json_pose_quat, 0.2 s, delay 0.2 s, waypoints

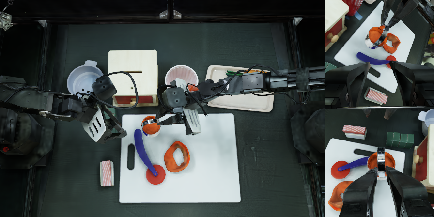R 12 38 146, -21 77 -60, 97 26 0, 12. L -16 142 165, -4 -68 -73, -77 -45 45, 35. Camera -238 29 991, 32 0 -95, -1 -100 0
{"right": {"position": [0.012, 0.038, 0.146], "rotation": [0.354, -0.544, -0.711, -0.271], "gripper": 0.012}, "left": {"position": [-0.016, 0.142, 0.165], "rotation": [0.337, 0.839, -0.404, 0.139], "gripper": 0.035}}

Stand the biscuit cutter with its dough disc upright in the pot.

{"right": {"position": [0.012, 0.037, 0.146], "rotation": [0.354, -0.545, -0.710, -0.271], "gripper": 0.000}, "left": {"position": [-0.008, 0.112, 0.183], "rotation": [0.222, 0.757, -0.559, 0.256], "gripper": 0.040}}
